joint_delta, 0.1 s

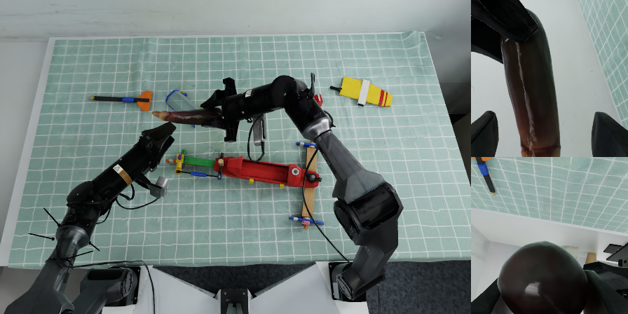R joints 28 110 -104 47 60 98, 367 60 260, 12 78 -61, -98 -1 -21, 40. L joints 1 68 -32 69 -44 45, 321 150 256, 75 -63 -17, -2 24 -97, 56. Camera 6 0 928, 36 -1 -93, -2 -100 0

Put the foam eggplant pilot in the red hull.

R473460543450514516497 L455422517523597465495
